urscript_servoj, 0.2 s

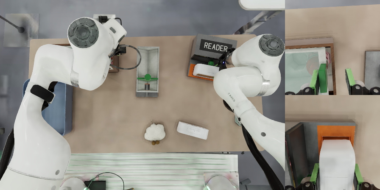R joints 16 19 -11 -107 5 126 105, 623 -348 60, 1 0 -100, -98 20 -1, 47. L joints -41 30 24 -81 -8 120 -17, 697 136 150, 21 0 -98, 1 -100 0, 40. Camera 457 -1 845, 8 1 -100, -2 -100 -1
servoj([0.2822, 0.3280, -0.1937, -1.8749, 0.0847, 2.1984, 1.8327]) # right
rq_move(109) # right
servoj([-0.7079, 0.5204, 0.4146, -1.4102, -0.1397, 2.0927, -0.2923]) # left
rq_move(130) # left

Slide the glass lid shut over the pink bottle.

rq_move(231) # right
servoj([-0.7139, 0.5312, 0.4124, -1.3933, -0.1375, 2.0867, -0.3074]) # left
rq_move(127) # left
